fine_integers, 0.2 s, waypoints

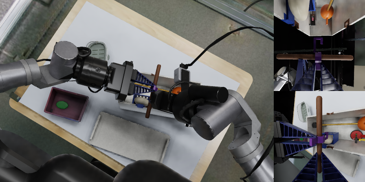R 303 77 225, 2 58 -82, 28 -79 -55, 11. L 336 97 237, 31 -88 -37, 94 33 0, 14. Camera 149 44 1125, 17 10 -98, 50 -86 0
30307,7673,22452,-25088,-3580,-1373,1102,33608,9741,23687,11795,16568,-8012,1352

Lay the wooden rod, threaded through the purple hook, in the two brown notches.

30877,8053,20462,-25091,-3580,-1366,40,34013,10311,21512,11468,16581,-8096,0
